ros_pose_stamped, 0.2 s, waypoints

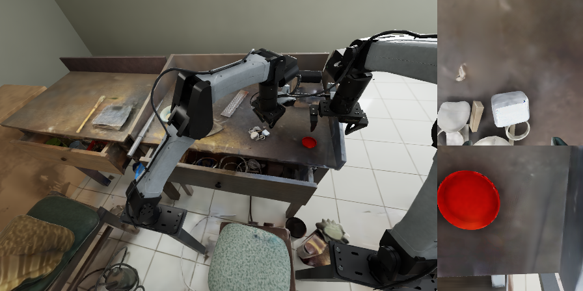R 356 -208 102, -1 -1 -100, -3 -100 1, 98. L 394 -15 72, 10 -8 -99, -71 -70 -2, 40. Camera -94 -3 559, 57 24 -79, 23 -96 -12
right_pose: {position: {x: 0.3559, y: -0.2083, z: 0.1016}, orientation: {x: 1.000, y: -0.015, z: -0.005, w: 0.003}}
right_gripper: {position: 0.0982}
left_pose: {position: {x: 0.3938, y: -0.0148, z: 0.0720}, orientation: {x: 0.920, y: -0.387, z: 0.061, w: 0.016}}
left_gripper: {position: 0.0397}

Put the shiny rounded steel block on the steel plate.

right_pose: {position: {x: 0.3558, y: -0.2083, z: 0.1016}, orientation: {x: 1.000, y: -0.015, z: -0.004, w: 0.003}}
left_pose: {position: {x: 0.3913, y: -0.0129, z: 0.0648}, orientation: {x: 0.944, y: -0.327, z: 0.047, w: 0.014}}
